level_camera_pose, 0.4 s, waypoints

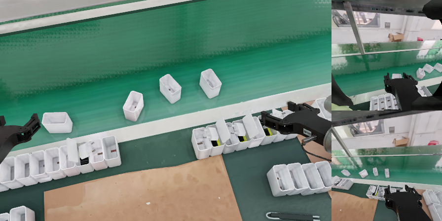R 237 555 304, -34 63 70, 92 8 39, 62. L -296 545 277, -4 57 82, 100 -2 6, 62. Camera 706, 0 87 48, 100 0 0
R559639326466563570592508539062 L426636319496557582600498506062

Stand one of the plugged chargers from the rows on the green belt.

R552640324482577561597524498062
